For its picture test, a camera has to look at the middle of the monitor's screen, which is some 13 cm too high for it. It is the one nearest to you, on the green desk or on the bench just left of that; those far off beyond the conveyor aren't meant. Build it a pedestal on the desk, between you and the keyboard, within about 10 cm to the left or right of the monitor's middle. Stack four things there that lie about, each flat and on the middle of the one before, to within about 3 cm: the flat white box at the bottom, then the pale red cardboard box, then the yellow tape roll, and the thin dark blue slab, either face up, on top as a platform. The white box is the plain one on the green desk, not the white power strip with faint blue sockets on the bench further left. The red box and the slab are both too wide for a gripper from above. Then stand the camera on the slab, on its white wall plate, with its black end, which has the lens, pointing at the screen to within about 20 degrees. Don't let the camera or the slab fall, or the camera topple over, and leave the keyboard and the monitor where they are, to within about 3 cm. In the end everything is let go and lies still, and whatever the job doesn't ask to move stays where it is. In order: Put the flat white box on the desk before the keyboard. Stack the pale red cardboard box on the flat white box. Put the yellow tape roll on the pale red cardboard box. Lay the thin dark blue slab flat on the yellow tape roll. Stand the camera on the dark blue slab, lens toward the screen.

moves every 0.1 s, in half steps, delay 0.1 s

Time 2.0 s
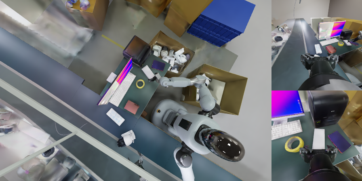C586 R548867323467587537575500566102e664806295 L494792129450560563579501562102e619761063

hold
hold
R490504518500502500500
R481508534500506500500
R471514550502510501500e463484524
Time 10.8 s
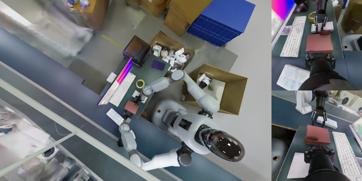C586 R497877242453577457415474546022e601768306 L483875216509587548587517453067e507743126

R490494478 L512490521e495480522
R492492479 L512488521e496480520
R495492477 L513490519
R497490476 L511490518
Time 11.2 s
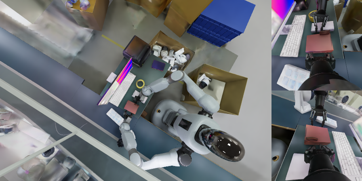C586 R496877242453578459416474547022e600769305 L483875217508588547587516453067e506741129

R497490476 L511490518
R497490476 L508490520
R497490476 L508490520
R497490476 L507490519
R497490476 L507490519
R499468477 L508466521
R500444479 L510442522
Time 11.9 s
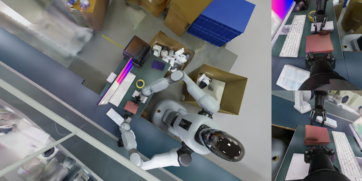C586 R496877242453579460416474547021e601768306 L483874217509588547587516453067e506740128

R513420494495496503500 L521422538506502500500
R527412509495496503500 L538418552505502497500
R547438538496500501500 L560440580505504497500
R560464555e584492546 L571464600504506499500
